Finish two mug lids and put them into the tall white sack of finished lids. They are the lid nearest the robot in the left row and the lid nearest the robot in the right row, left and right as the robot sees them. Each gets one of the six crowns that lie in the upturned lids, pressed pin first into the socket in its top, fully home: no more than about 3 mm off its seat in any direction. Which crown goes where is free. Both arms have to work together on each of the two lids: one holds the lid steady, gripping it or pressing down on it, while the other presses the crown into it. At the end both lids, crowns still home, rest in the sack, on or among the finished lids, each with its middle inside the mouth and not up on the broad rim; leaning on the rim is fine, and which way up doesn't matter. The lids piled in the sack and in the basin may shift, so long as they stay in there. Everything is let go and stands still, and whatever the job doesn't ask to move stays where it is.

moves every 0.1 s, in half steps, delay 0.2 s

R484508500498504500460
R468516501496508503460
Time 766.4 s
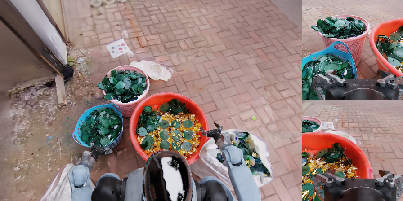C562 R602783354483558580597498523104e630737204 L433787326524560576596500470104e442747183

R441522501495512505460e508512525
R432526502493514505460e512516537
R437518499494508503463
R441518501495510505476
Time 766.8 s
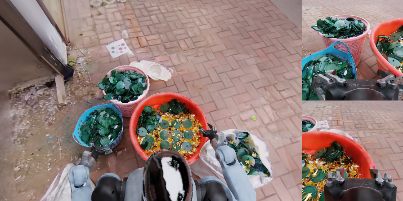C562 R594788354490561579599500513051e629741208 L433787326524560576596500470104e442747183

R436526501493514505490e488544540
R427526501493512507500e491540550
R431528496493512505500
R430534490491516505500
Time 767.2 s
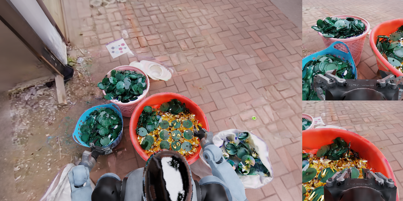C562 R583793354496565576600503502027e625750215 L433787326524560576596500470104e442747183

R430532490493514507500e459552536
R439534483493514507500e476532530
R448542473490516503500
R447544469491516505500
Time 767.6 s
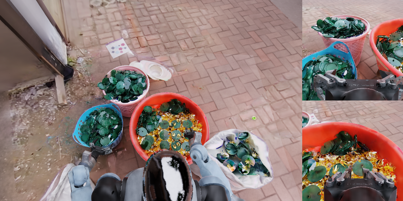C562 R572800351503569572599506489026e617760220 L433787326524560576596500470104e442747183

R467524483495508505500e501506520
R481522483496506503500e526492524
R487520482498508498500
R478528473494506503500
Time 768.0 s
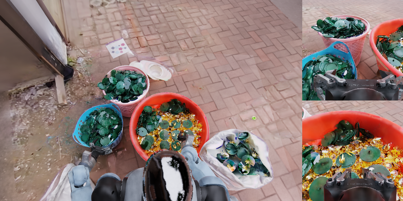C562 R565806347508572569598508480026e612765223 L433787326524560576596500470104e442747183

R483522478494506503500e505500509
R489518483496506501500e515496516
R493508495
R493510493
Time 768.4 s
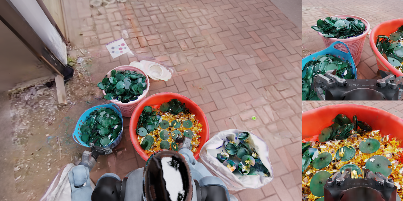C562 R562810342510574566596509475026e612765224 L433787326524560576596500470104e442747183

R495510491498504500500
R492512489
R490512489498504502500e505498507
R492512489e505498507
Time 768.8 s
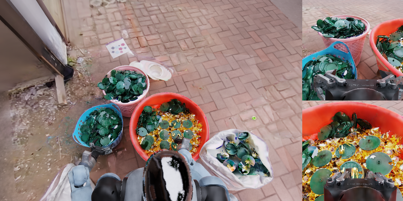C562 R561812341511575565596509473026e612765225 L433787326524560576596500470104e442747183

R495508493
R497506496
R498504498
hold
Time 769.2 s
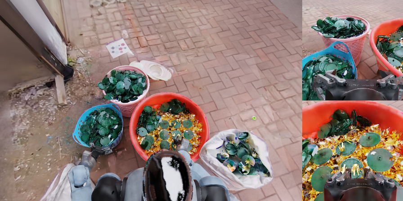C562 R560813340511575565596509472026e613765225 L433787326524560576596500470104e442747183

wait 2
R498512510
R499522518498498500500
R503520518
R504516516
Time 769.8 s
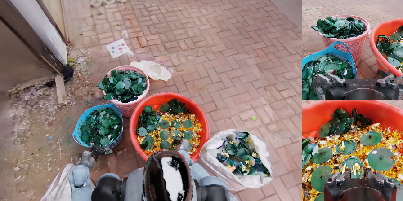C562 R559816341511576564596510473026e612766226 L433787326524560576596500470104e442747183

R504514514500498500500
R504512514e513496516
R508510511e515496516
R503508510
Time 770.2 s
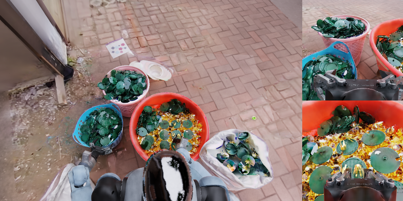C562 R559819343510576564596510474026e612766228 L433787326524560576596500470104e442747183

R501510508
R501512510
R501508506500500500474
R500502502500500500474
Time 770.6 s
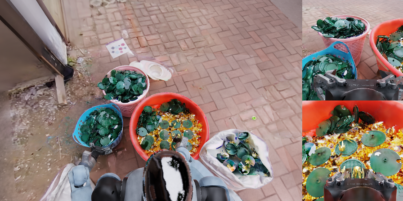C562 R560821346510576564596509474026e614766230 L433787326524560576596500470104e442747183

R500498502500500500482
R500498502500500500482
R500498502500500500482
R500500500
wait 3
R498484500502496502490 L527500502502512502460
R496468499503494504490 L553502504503524504460
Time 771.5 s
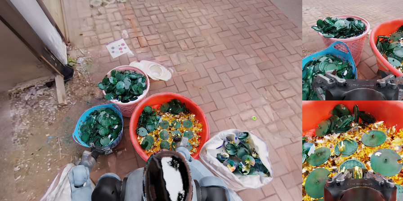C562 R560821346510576564596509474019e615765230 L433787326524560576596500470104e440747183

R504454489505488507490 L569506504503530504460e434472504
R509448480506482513490 L575504503503532504460e428472507
R513460482505484509490e574430483 L556508498500526502460
R515462480508484511490e578414482 L557504502502526502460
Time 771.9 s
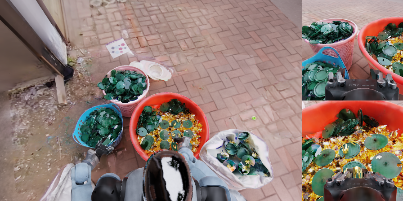C562 R560815344502575566597515481019e620760229 L443786327535559573589503455056e434745184

R516462471506480515490 L565504504505528503465
R519470475505484509490 L557502504503524504478
R517472477505484509490 L557504502503526504493e448498532
R516470473506480513490 L567502504505530503500e440500543
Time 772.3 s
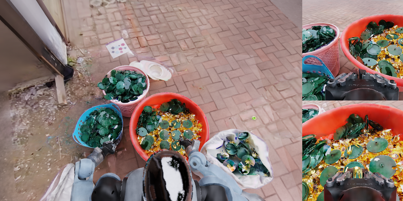C562 R563806340485571569597525496019e638738225 L457787327548559565578506437000e422743188

R519474479505486507490 L557504504502524502500
R510492486510468474490 L557502504502524502500
R501498496520446446490 L567504504503530504500
R498502498518454455490 L555502504503526504500
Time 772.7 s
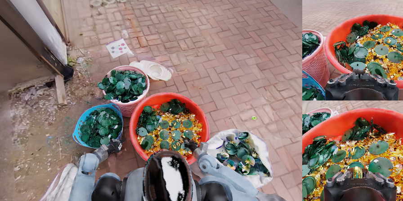C562 R565802336474567569596523515019e647720226 L469788328558558557565509424000e413744197

R497502496516456455490 L555500504505526503500
R499504496522446442490 L567502504505530503500
R500500498517456453490 L555502504502524502500
R499504496515456453490 L555504504503524504500
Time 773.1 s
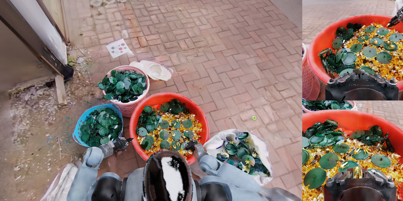C562 R565801336474566570584480551019e650714233 L482788329567559545547513413000e405747209

R498500500522444442490 L565506502505530505500
R500502498516456455490 L555502504505526503500
R502502498516456455490 L555504506502524502500
R502502498520444442490 L565508504503530504500
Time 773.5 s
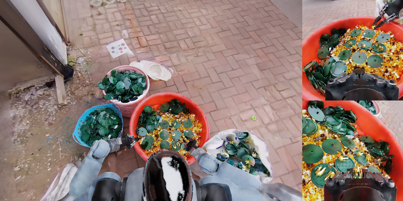C562 R564801336474567570550448569019e652710237 L494789329573559534531516406000e399750224

R504504497516458455490 L553506504503524504500
R502502500518458455490 L553508506505524503500
R502504498520446442490 L565514502505530503500
R504502497515458453490 L557508506502524502500
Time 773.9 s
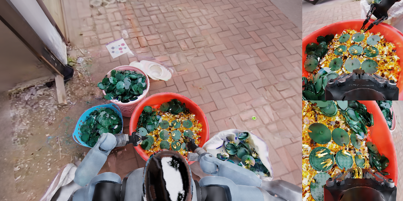C562 R564801336473566570499427568019e652708240 L505791330576561521512519402000e399755239

R502500498518456455490 L555510506503524504500
R499502496520446444490 L563516505505528503500
R504504497515456453490 L557514506504524501500
R500502498516456455490 L555518504503524504500
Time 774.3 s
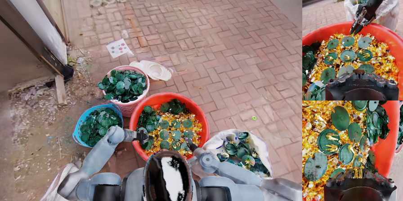C562 R564801336474566570447429547020e653707242 L518793330578562507492521403000e404760255

R502502498520448446490 L563522503503528504500
R504502497517456453490 L559518503502524502500
R504504497515458453490 L555524504503524504500
R502502498518450447490 L561528503503528504500e540498581
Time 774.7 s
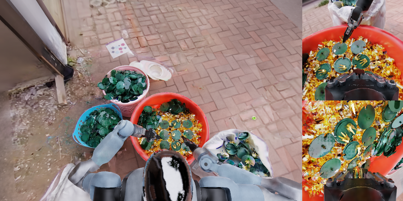C562 R564801336473566570414450514020e653706243 L530797330577564495474523406000e413764270

R500500498517454453490 L559526503503526504500e536492578
R507510491504484469490 L553530504505524505500
R514518484493506477490e491548491 L559534501503526504500
R502512484491508483490e488556490 L557532500503526504500
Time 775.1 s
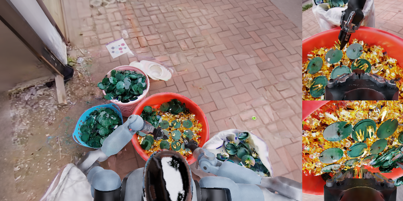C562 R566803335477568569403481486020e652709243 L542802331573566482456525413000e422765284

R504510487494510485490 L555534504503524504500e551482569
R508512487493510483490 L559534501503524504500e553476573
R506514485493510483490 L559538503503524506500
R504512487494508485490 L554536498503516504500
